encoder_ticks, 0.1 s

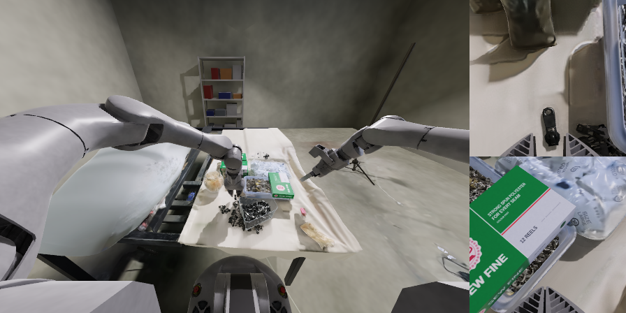R joints 10 -78 -84 -97 62 -54 30, 453 -350 145, 39 29 -87, 59 -81 -1, 0. L joints -28 19 124 -85 -159 17 49, 437 26 43, 30 -2 -95, -6 -100 0, 23. Base. Camera -119 25 621, 87 0 -50, 0 -100 0
2164,1160,1090,944,2755,1437,2386,0,1733,2259,3463,1078,241,2236,2608,23,0,0,2048

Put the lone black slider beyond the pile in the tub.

2164,1160,1090,944,2755,1437,2386,0,1739,2253,3462,1089,238,2234,2610,24,0,0,2048
